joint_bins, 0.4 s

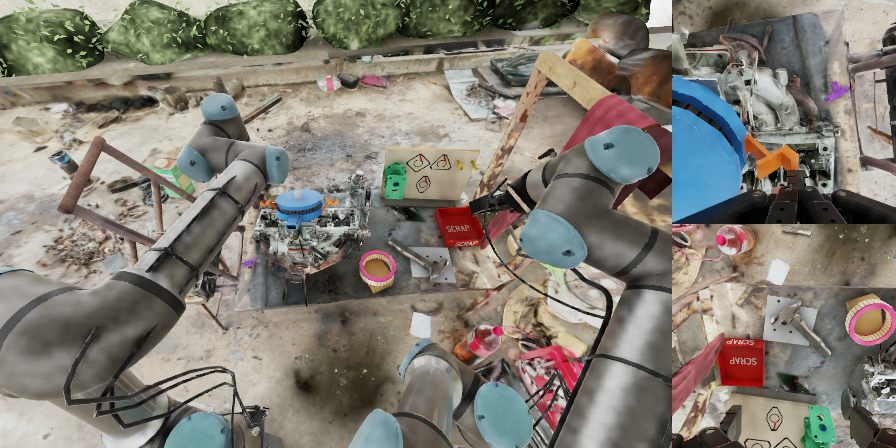R joints 45 -127 111 -96 -70 -42, 376 -361 418, 48 1 -88, -2 100 0, 88. L joints 70 -80 86 -104 -92 -12, 607 214 300, 12 -7 -99, 14 99 -5, 0. Camera -43 26 924, 63 -4 -77, -8 -100 -2

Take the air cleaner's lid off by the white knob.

128 128 128 128 128 128 255 127 131 115 138 128 126 105
